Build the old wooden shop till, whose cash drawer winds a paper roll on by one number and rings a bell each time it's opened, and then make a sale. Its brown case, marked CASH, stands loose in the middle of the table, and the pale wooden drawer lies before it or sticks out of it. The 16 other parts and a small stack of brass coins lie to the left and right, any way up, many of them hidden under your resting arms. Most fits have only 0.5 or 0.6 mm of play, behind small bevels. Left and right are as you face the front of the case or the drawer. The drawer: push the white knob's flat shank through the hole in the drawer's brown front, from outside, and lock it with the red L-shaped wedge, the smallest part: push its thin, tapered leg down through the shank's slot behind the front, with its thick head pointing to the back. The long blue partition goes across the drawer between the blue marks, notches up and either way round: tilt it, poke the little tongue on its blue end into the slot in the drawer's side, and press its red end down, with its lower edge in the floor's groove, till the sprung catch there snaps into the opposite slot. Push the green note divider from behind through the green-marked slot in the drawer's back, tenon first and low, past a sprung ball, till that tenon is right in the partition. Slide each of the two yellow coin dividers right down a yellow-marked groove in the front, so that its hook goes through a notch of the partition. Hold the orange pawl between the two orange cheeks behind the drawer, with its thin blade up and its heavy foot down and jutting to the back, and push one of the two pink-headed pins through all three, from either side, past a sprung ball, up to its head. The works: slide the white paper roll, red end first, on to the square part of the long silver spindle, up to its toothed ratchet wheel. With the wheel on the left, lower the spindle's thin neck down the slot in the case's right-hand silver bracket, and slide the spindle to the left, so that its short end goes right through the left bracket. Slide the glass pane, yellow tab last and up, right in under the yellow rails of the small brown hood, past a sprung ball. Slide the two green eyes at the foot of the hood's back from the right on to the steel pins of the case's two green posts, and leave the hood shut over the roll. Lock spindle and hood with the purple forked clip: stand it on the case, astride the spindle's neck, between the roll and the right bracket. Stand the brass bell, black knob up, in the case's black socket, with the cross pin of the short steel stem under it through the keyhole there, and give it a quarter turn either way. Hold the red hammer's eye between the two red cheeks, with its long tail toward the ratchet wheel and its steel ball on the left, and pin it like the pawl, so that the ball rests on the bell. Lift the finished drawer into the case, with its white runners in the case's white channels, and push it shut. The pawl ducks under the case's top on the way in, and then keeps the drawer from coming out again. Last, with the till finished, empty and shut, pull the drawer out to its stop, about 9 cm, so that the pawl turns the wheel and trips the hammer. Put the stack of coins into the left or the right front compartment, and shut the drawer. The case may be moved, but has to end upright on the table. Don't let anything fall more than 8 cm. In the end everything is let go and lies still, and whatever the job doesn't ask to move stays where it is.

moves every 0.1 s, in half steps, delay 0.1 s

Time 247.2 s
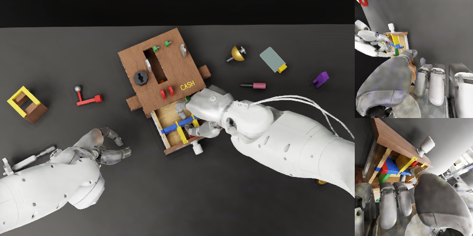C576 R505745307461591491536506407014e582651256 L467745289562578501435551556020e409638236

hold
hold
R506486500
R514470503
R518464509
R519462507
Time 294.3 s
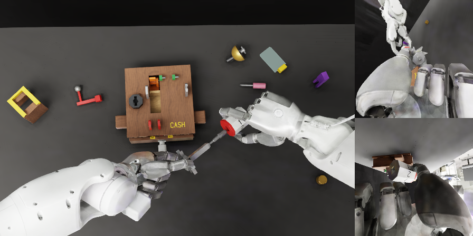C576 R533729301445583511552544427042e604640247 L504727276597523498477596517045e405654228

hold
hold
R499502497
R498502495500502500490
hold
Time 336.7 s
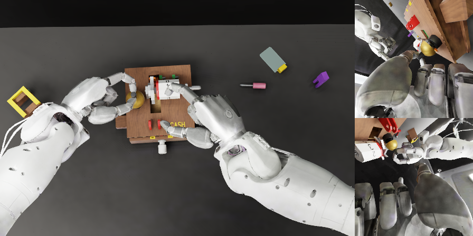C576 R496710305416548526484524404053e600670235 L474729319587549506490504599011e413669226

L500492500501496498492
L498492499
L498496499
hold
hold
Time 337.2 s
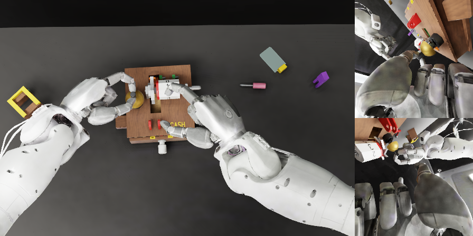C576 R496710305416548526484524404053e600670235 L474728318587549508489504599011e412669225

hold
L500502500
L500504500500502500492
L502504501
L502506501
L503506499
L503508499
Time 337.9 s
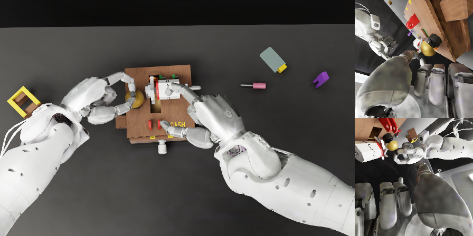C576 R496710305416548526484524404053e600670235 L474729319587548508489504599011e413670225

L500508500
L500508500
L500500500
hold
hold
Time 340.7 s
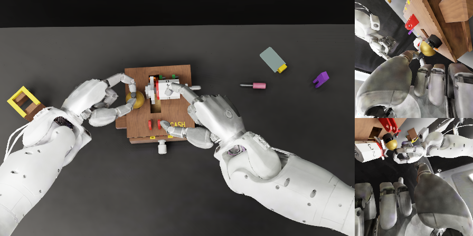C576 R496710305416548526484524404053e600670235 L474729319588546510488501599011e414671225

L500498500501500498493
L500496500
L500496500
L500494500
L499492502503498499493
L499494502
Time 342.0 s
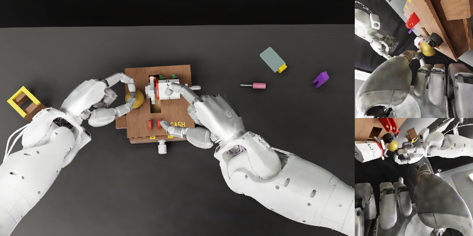C576 R496710305416548526484524404053e600670235 L474728318588545512487500599011e414671224

L502506501
L500506500
L500506500
L500508500
L500500500
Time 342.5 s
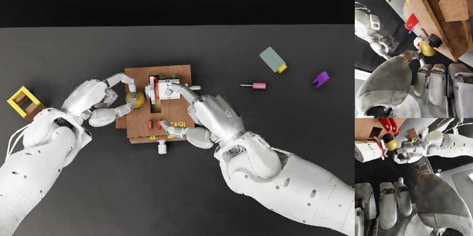C576 R496710305416548526484524404053e600670235 L474729319589544512488499599011e415672225

hold
hold
hold
hold
L500498500503500499493
L500496500
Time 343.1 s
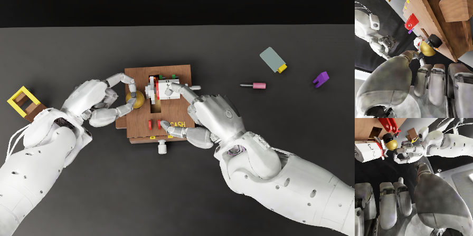C576 R496710305416548526484524404053e600670235 L474729319589545512487499599011e414672224

L500494500
L500492500501498498493
L498494499
hold
hold
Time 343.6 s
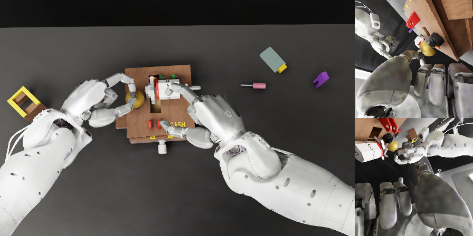C576 R496710305416548526484524404053e600670235 L474728318589544513487499599011e414671224

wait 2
L502502501
L502506501
L500506500
L500504500
L502506501
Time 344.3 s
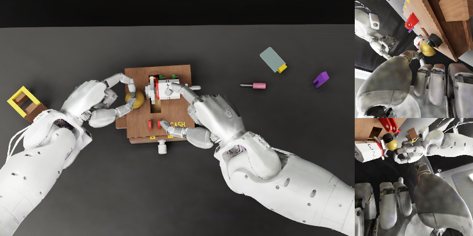C576 R496710305416548526484524404053e600670235 L474729319589544513486498599011e414672224

L500508500
L500508500
L500500500
hold
hold
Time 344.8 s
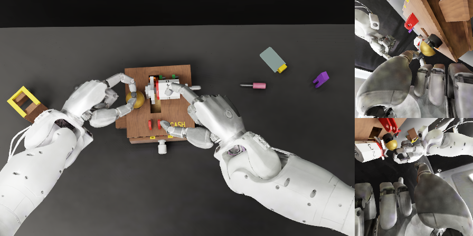C576 R496710305416548526484524404053e600670235 L474729319589543513486498599011e415672224

hold
hold
L500498500503502499493
L500496500
hold
L500494500503500497493
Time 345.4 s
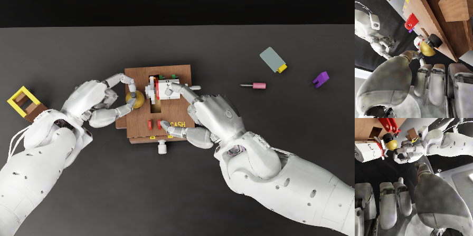C576 R496710305416548526484524404053e600670235 L474729319589543513487498599011e415672224

L500492500
L500494500
hold
hold
hold
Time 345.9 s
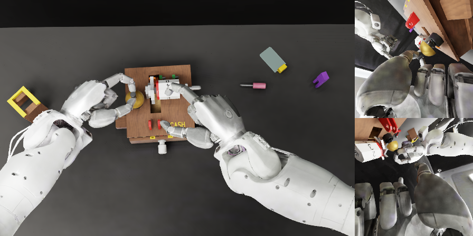C576 R496710305416548526484524404053e600670235 L474728318590542513487497599011e415672224

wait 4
L500502500
L500504500
L501506498
L501508498
L500508500
L502508501
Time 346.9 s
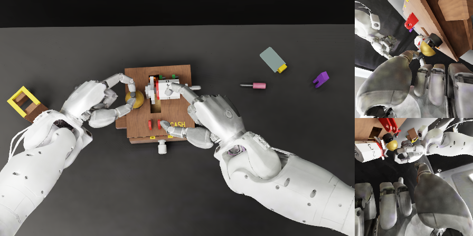C576 R496710305416548526484524404053e600670235 L474729319590542513487496599011e415673224

L500508500
L500512500
L500500500500500500493
L500500500
hold
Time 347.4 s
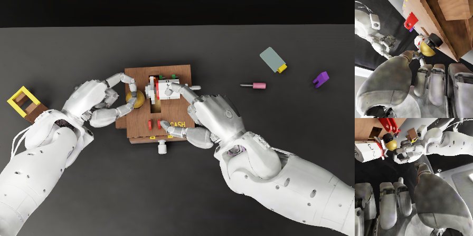C576 R496710305416548526484524404053e600670235 L474729319590541513487496599011e417673225

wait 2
L499500497501500498493
L499496497501502496493
hold
L500496500501500496493
L498494499504502495493
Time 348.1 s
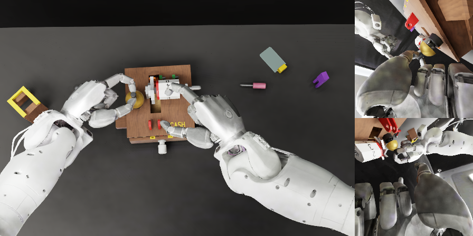C576 R496710305416548526484524404053e600670235 L474729319591539513488495599011e417674225

hold
hold
Le499508491
Le499508491
hold
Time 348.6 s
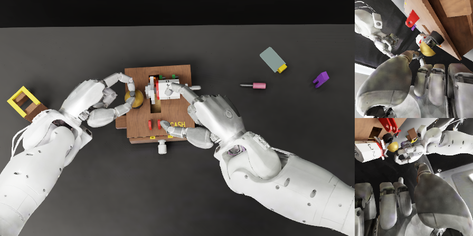C576 R496710305416548526484524404053e600670235 L474728319592537513489494599011e417674224

hold
hold
hold
hold
hold
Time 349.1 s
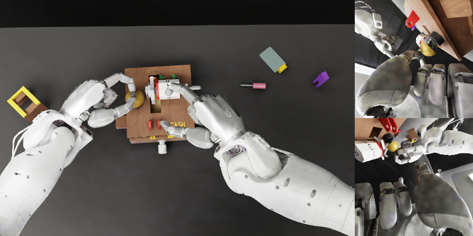C576 R496710305416548526484524404053e600670235 L474728319592537513489494599011e418675224

L500502500
L500504500
L501506498
L501506498
L500506500
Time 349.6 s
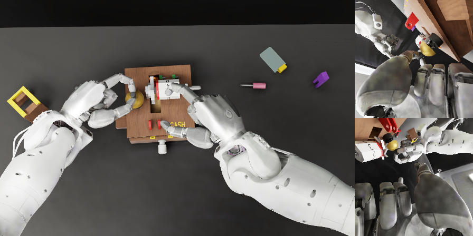C576 R496710305416548526484524404053e600670235 L474729318592537513489494599011e418675224

L500508500
L500508500
L500508500
L500508500e508512495
L500508500e509514493
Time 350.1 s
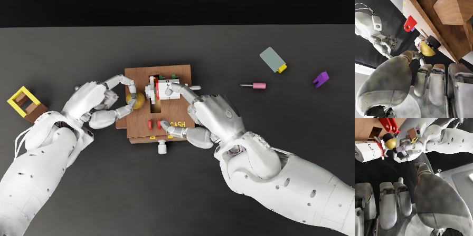C576 R496710305416548526484524404053e600670235 L474731318592537513489494599011e420676224

L500510500
L500506500
hold
hold
hold
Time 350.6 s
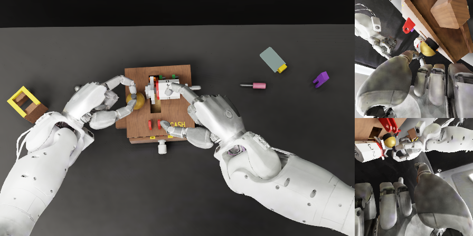C576 R496710305416548526484524404053e600670235 L474732318592537513489494599011e422679223

hold
hold
Le496494505
L500502500498486499493
L500502500498474499493
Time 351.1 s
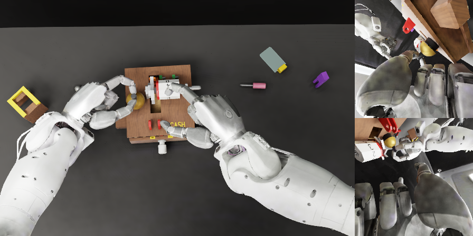C576 R496710305416548526484524404053e600670235 L474732318592537515487494599011e422679222

L498502499499470502493
L498502499499470502493
L496502499500470500493
L496502499500470500493
L498502499500470500493
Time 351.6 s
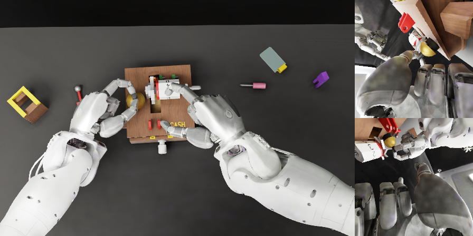C576 R496710305416548526484524404053e600670235 L474732318584537540459494591011e416682214

L498502499500472500493
L498502499500472500493
L500502500500470500493
L500502500500482500516
L500502500498496499516
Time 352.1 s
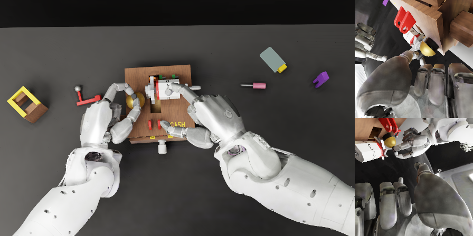C576 R496710305416548526484524404053e600670235 L474732318571537560437494577011e417685210

L498502499498500499510
hold
hold
hold
hold
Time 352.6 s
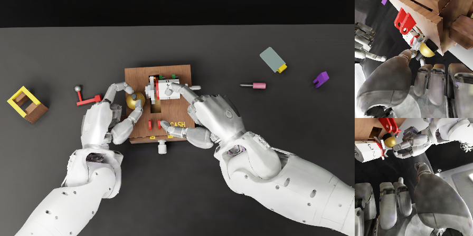C576 R496710305416548526484524404053e600670235 L474732318570537561436495577021e417685210

L500498500502514501500
L500498500502526501500
L495498502499528502500
L497498503500530500500
L497498501500530500500
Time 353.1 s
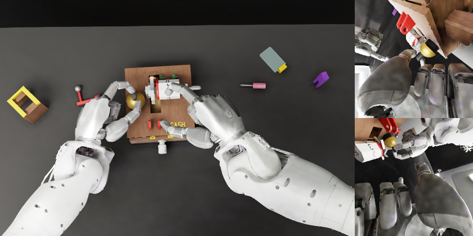C576 R496710305416548526484524404053e600670235 L474732318580538546452494588021e416683212

L499498502500528500500
L499498502500528500500
L501498503500528500500
L501496503500530500500
L504496501500530500500
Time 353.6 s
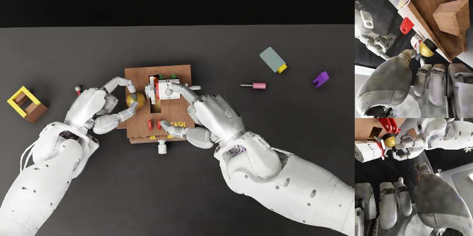C576 R496710305416548526484524404053e600670235 L474733318590538522479495598021e419680218

L503496503501516498477
L503496503501504498477
L500500500500500500492
L500500500500500500492
L500500500500500500492
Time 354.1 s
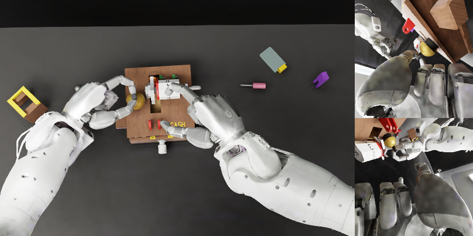C576 R496710305416548526484524404053e600670235 L474732318592537512489495599012e422679222

L502500501500486500492
L502500501500472500492
L498502499500470500492
L498500499500472500492
L498502499500470500492
L498502499500470500492
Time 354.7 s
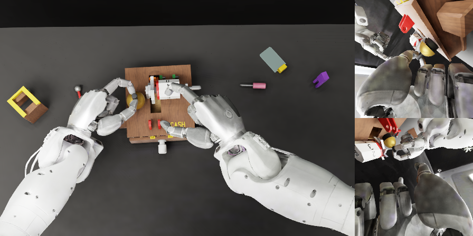C576 R496710305416548526484524404053e600670235 L474732318586537534465494594012e417682215

L501500498500470500492
L501500498500470500492
L500502500500470500492
L500500500500470500492
L500500500500484500515
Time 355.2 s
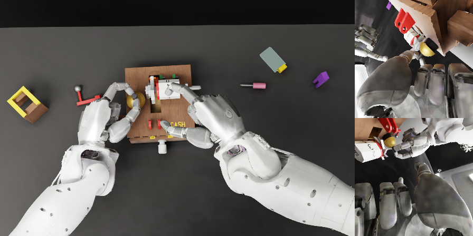C576 R496710305416548526484524404053e600670235 L474732318573537558440494580012e417685210

L500500500500498500515e505508491
L500500500500500500509e505506493
hold
hold
hold
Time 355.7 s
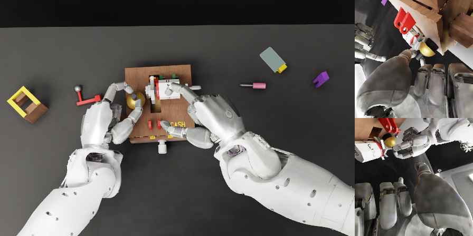C576 R496710305416548526484524404054e600670235 L474732318570537561437494577021e418686209

hold
L500500500500514500500
L501500498500526500500
L496498501500528500500
L497500501500530500500
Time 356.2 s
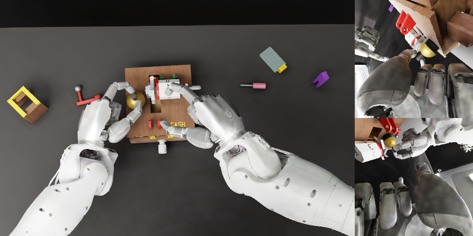C576 R496710305416548526484524404054e600670235 L474732318577537551447495585021e417685210

L497498501500530500500
L500498500500530500500
L500498500500530500500
L501498503500528500500
L501498503500528500500
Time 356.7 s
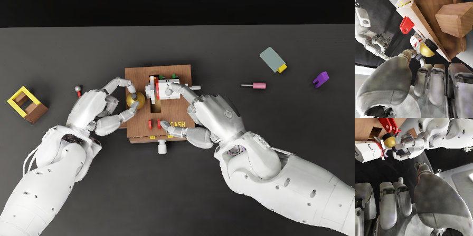C576 R496710305416548526484524404054e600670235 L474732318589538527473495596021e418682216

L502498501500530500500
L502496501502518501478
L504496501503504499478
L501502498500500500492
L503500499500500500492
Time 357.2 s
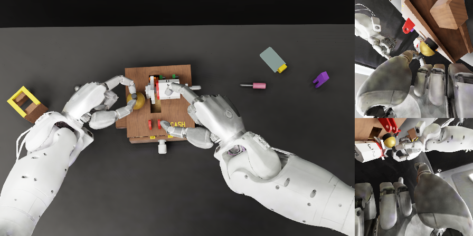C576 R496710305416548526484524404054e600670235 L474732319592538513489494599012e422680222

L500500500500500500492
L500500500500488500492
L502500501500474500492
L499502497498470499492
L499502497498470499492
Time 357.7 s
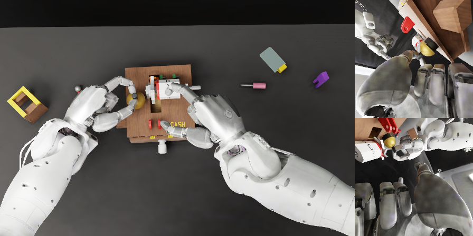C576 R496710305416548526484524404054e600670235 L474732319589538524476494597012e419681218

L498502499500470500492
L501502498500470500492
L501502498500470500492
L501502498500472500492
L501502498500472500492
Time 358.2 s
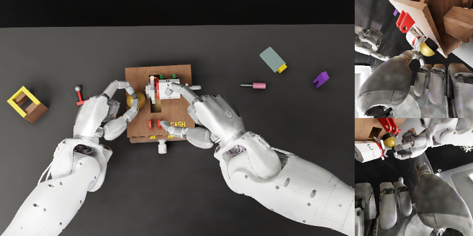C576 R496710305416548526484524404054e600670235 L474732318579537549449494586012e417684211

L500502500500470500492
L500502500498482499492
hold
hold
hold
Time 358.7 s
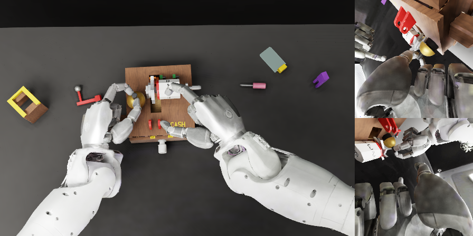C576 R496710305416548526484524404054e600670235 L474732318570537561436494577011e418686209

L501500498500500500514
L501500498500500500513
L500502500500502500508
hold
hold
hold
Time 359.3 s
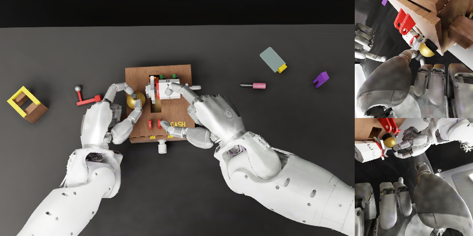C576 R496710305416548526484524404054e600670235 L474732318570537560437495577019e417685208

L489484490
L476470479
L476462483
L486454491
L488450493
L488450493
